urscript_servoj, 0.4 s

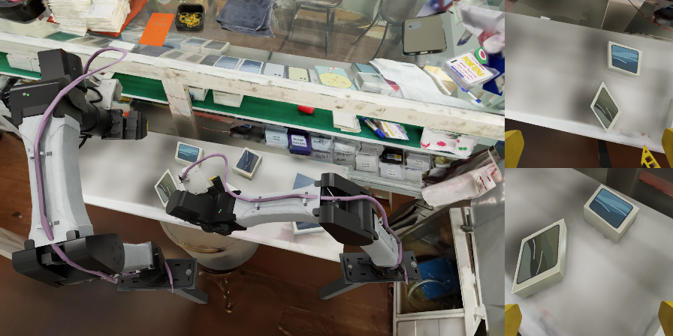R joints 79 125 93 -18 39 37, 207 203 125, 72 38 -58, 46 -89 -1, 90. L joints 12 77 97 -83 6 12, 277 351 320, 46 -1 -89, -3 -100 0, 94. Camera -141 41 849, 50 0 -87, -3 -100 -1
servoj([1.3754, 2.1767, 1.6293, -0.3087, 0.6817, 0.6378]) # right
rq_move(12) # right
servoj([0.2079, 1.3428, 1.6858, -1.4404, 0.1034, 0.2144]) # left
rq_move(0) # left

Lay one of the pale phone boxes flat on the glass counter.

servoj([1.4115, 2.3776, 1.8392, -0.2198, 0.7371, 0.5626]) # right
rq_move(13) # right
